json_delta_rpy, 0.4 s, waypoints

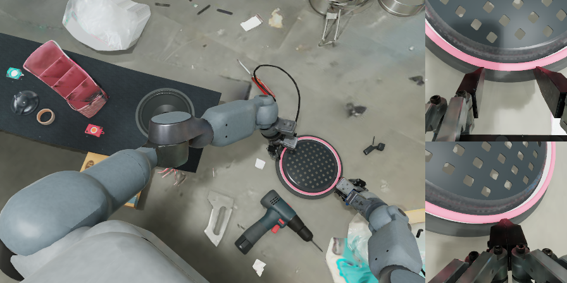R 626 -195 -125, 43 44 -79, 87 2 49, 0. L 574 30 -129, 10 -38 -92, -96 -27 0, 50. Camera 126 5 1039, 26 21 -94, 62 -78 0

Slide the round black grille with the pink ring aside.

{"right": {"position": {"x": 4.4, "y": -12.4, "z": -0.3}, "rotation": {"roll": 0.6, "pitch": 0.0, "yaw": 0.1}}, "left": {"position": {"x": -2.4, "y": 12.7, "z": 4.8}, "rotation": {"roll": -0.9, "pitch": -0.4, "yaw": -0.4}, "grip": 0.50}}
